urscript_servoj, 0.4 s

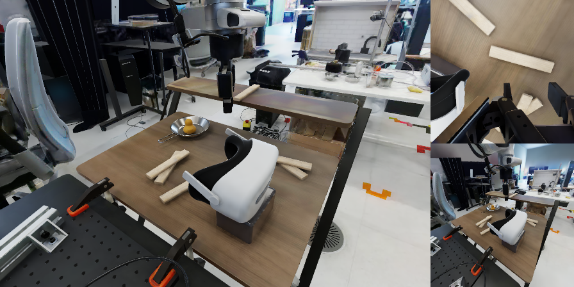R joints 13 30 -15 -102 3 126 58, 629 -18 169, -10 -9 -99, 86 50 -13, 44. Camera 196 -318 404, 65 52 -55, 60 -80 -4
servoj([0.2317, 0.5234, -0.2585, -1.7869, 0.0489, 2.1951, 1.0108])
rq_move(124)

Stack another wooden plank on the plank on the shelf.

servoj([0.2531, 0.5639, -0.3144, -1.7945, 0.2189, 2.2127, 1.4870])
rq_move(123)
